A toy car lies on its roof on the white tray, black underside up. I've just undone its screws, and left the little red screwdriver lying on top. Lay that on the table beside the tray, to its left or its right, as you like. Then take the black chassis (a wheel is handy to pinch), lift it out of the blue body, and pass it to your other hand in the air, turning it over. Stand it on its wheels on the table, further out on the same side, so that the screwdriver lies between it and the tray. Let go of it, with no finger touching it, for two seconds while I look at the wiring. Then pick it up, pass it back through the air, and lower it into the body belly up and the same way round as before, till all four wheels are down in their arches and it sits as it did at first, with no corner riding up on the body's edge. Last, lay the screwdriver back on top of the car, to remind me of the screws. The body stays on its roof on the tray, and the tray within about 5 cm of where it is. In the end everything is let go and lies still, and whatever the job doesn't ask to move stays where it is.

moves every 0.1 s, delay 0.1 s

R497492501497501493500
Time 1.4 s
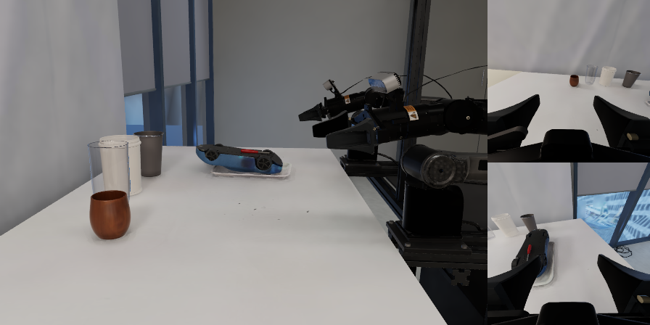C513 R549540585408530525528503596100 L534530424401514497497501600100

R495484501494501485500
R489477502492502480500
R485475503492502479500
R479480504492502478500
R476484504491502478500
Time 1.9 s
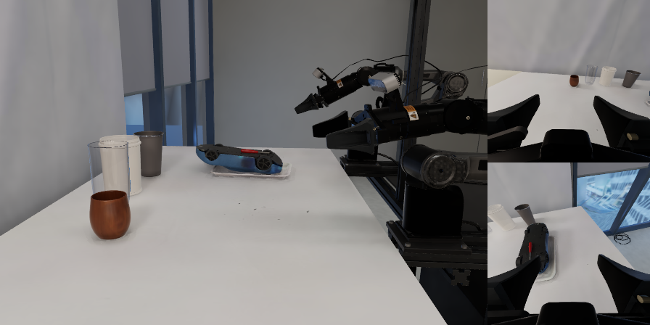C513 R546534586418552523530505595100 L534530424401514497497501600100

R470489500492500478500
R466492495493497478500
R463497486494493479500
R463501480494491480500
R473502483496493486500
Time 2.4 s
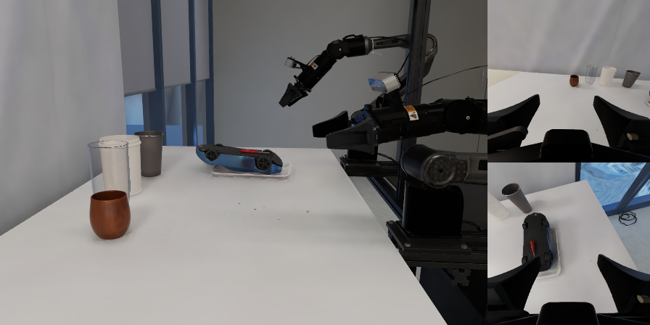C513 R533531585437576514528506596100 L534530424401514497497501600100

R475505480497493486500
R473509477497492485500
R475506479497493487500
R475510477498493487500
R475513473498493486500
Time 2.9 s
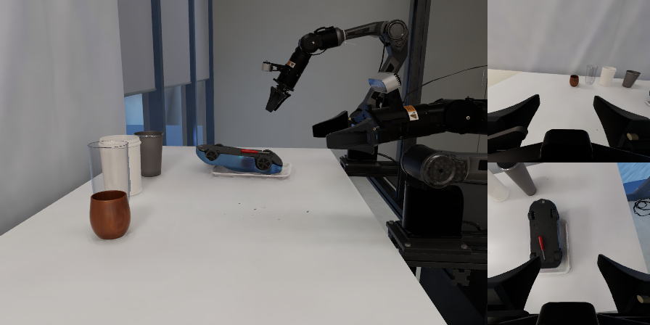C513 R522535577454589504519506598100 L534530424401514497497501600100

R476514473499493487500
R477517472499493486500
R479519471500493486500
R480519471500493486500
R487513479500495490500
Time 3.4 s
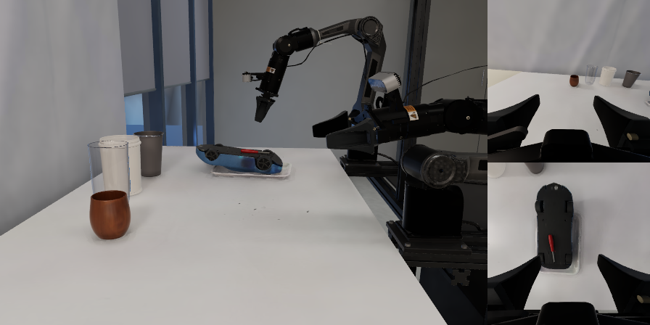C513 R512542566471596499510504599100 L534530424401514497497501600100

R491512482500496492500
R493511484500497493500
R493512484500497493500
R494510485500497494500
R495508488500498495500
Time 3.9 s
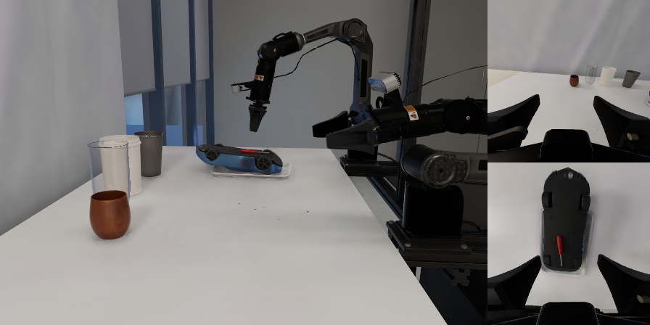C513 R508548559482598498504503600100 L534530424401514497497501600100

R496506490500498496500
R496505491500498497500
R497505492500499497500
R497505492500499497500
R497505492500499496500
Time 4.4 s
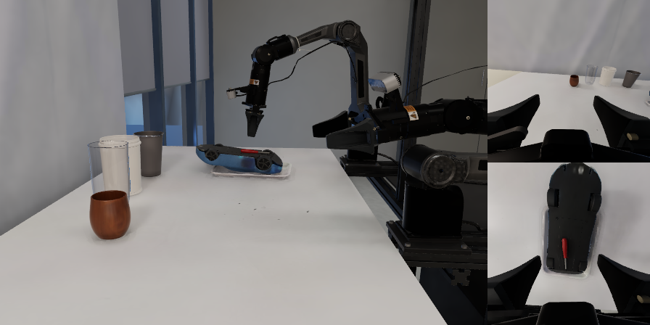C513 R507551556486599498502503600100 L534530424401514497497501600100

R498503494500499497500
R499501496
R500499497
R499498497
R500499498
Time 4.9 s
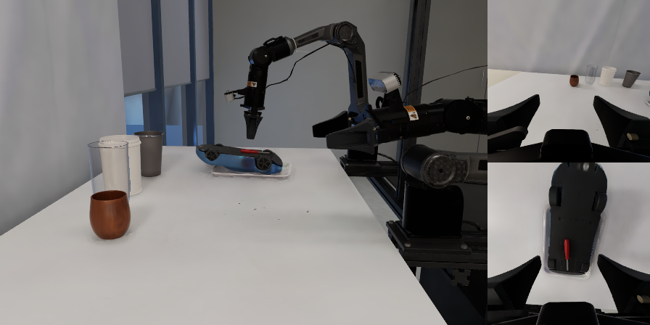C513 R506552554489599498501502600100 L534530424401514497497501600100

hold
hold
hold
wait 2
R498510498501500500460
R497518497502501500460
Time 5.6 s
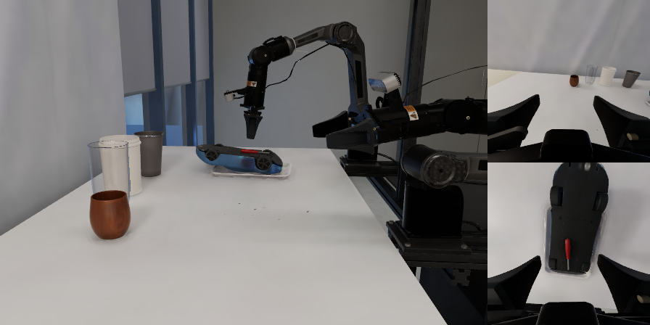C513 R506552554489599497501503600093 L534530424401514497497501600100

R498520497502501500460
R498521499502501500460
R498519502503500501473
R498517502503499501489
R499513503
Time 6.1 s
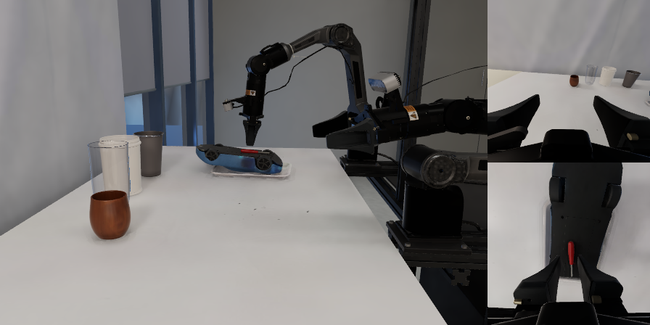C513 R506559552491600499503502600029 L534530424401514497497501600100

R499512503
R500511503
R500512503
R500512503
R500511503
